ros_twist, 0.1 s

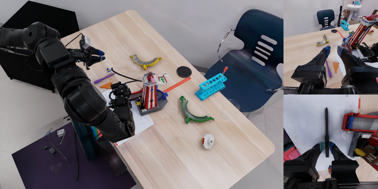R 200 22 20, 5 22 -97, 98 -22 0, 11. L 236 215 202, 90 -34 -27, -35 -94 0, 19. Camera -98 -572 1094, 33 47 -82, 83 -56 1

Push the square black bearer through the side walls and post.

right_twist: {linear: {x: 0.005, y: 0.007, z: 0.042}, angular: {x: 0.00, y: 0.00, z: 0.00}}
right_gripper: {position: 0.000}
left_twist: {linear: {x: 0.000, y: 0.000, z: 0.000}, angular: {x: 0.00, y: 0.00, z: 0.00}}
left_gripper: {position: 0.020}
